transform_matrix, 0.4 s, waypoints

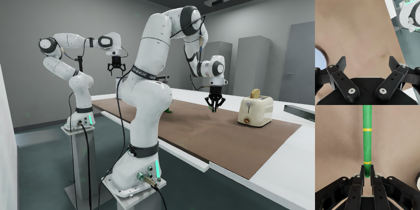R 605 -352 63, -1 -1 -100, 69 -72 0, 13. L 282 397 271, 0 1 -100, -90 43 0, 87. Camera -346 -914 327, 62 75 -22, 77 -64 0
right matrix: 0.720 0.694 -0.011 0.605 0.694 -0.720 -0.008 -0.352 -0.013 -0.001 -1.000 0.063; gripper: 0.013
left matrix: -0.429 -0.904 -0.002 0.282 -0.904 0.429 0.005 0.397 -0.004 0.004 -1.000 0.271; gripper: 0.087

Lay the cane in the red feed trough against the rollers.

right matrix: 0.809 0.588 -0.003 0.486 0.555 -0.762 0.332 -0.291 0.193 -0.270 -0.943 0.140; gripper: 0.000
left matrix: -0.427 -0.904 -0.002 0.283 -0.904 0.427 0.006 0.398 -0.005 0.004 -1.000 0.271; gripper: 0.088
